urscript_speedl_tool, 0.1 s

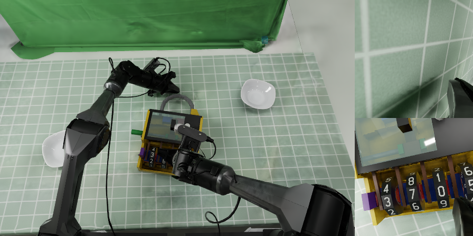R 15 746 228, -4 94 35, 93 16 -32, 0. L -4 834 528, 75 65 12, 64 -76 10, 0. Camera 860, 0 90 44, 100 0 0

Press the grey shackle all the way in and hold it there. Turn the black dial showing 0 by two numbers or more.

speedl(in_tool([-0.039, -0.010, 0.014, -0.07, 0.24, -0.34]), a=5) # right
rq_move(255) # right
speedl(in_tool([0.000, 0.000, 0.000, 0.00, 0.00, 0.00]), a=5) # left
rq_move(255) # left
